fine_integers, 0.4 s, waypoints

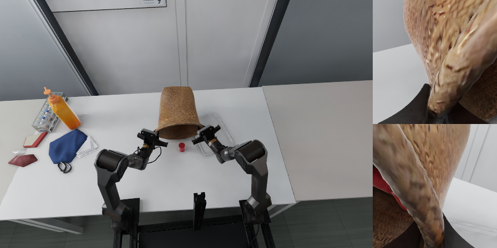R 416 -84 129, 88 43 -19, 46 -88 13, 12. L 405 140 123, 91 -33 -23, -36 -93 -10, 12. Camera -192 -12 1057, 56 0 -83, -4 -100 -3
41623,-8449,12897,-21775,-6537,-18534,1151,40452,13987,12301,22866,-5337,18521,1189

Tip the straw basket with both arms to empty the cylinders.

42680,-8578,15040,-20881,-8210,-20472,0,41509,13945,14911,21684,-7508,20827,0
